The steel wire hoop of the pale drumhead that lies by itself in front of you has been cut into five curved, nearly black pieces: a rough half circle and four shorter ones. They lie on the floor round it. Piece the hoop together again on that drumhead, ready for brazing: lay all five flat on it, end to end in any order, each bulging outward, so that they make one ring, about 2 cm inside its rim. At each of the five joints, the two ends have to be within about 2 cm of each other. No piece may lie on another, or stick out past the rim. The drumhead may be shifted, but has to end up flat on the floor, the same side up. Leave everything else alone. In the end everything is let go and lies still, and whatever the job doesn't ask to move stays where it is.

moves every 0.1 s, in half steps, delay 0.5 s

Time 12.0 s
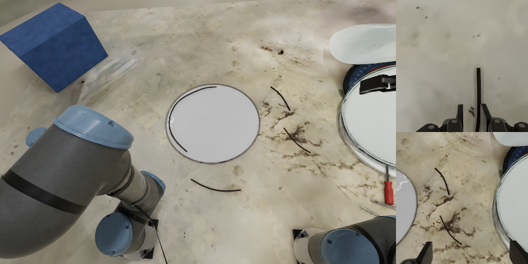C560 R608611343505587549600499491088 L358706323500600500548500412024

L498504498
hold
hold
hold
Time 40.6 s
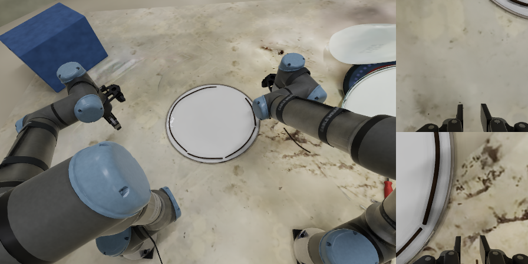C560 R572700381501600500595500530025 L394676366500600500570500428024

R538550458502482500500
R522536476502488500500
R513524487500492500500
R507514493
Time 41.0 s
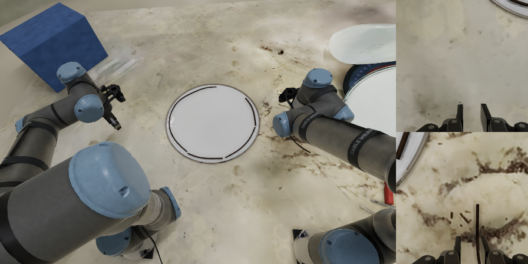C560 R586704365500600499591500542025 L394676366500600500570500428024

R504508498
R502504500
hold
hold
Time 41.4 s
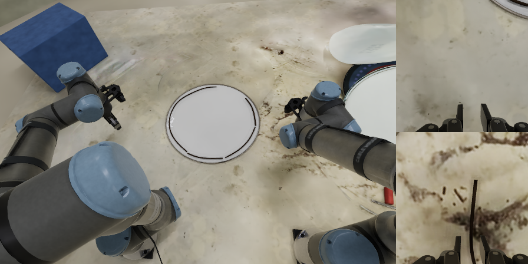C560 R591710361500600500587500549025 L394676366500600500570500428024

hold
hold
R500510500
R502520498
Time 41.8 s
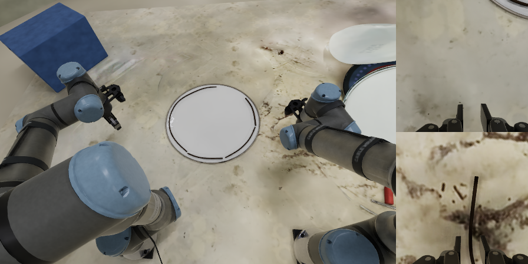C560 R591711360500600500587500550025 L394676366500600500570500428024

R502526498
R502528498
R502522498
R500516498
R500510500
R500506500
hold
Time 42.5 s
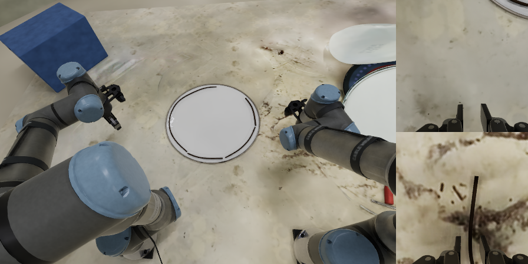C560 R592713360500600500587500550025 L394676366500600500570500428024

hold
R500502500500502500476
R500500500500502500476
R500498500500502500476
